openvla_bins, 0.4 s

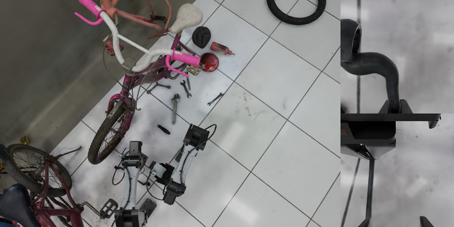R -74 284 1240, -61 -25 75, 51 -85 13, 33. L -165 269 1291, 2 21 98, 52 -84 17, 6. Camera 1420, -1 -23 -97

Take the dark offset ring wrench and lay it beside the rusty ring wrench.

139 95 142 122 142 154 114 118 137 144 133 126 143 0
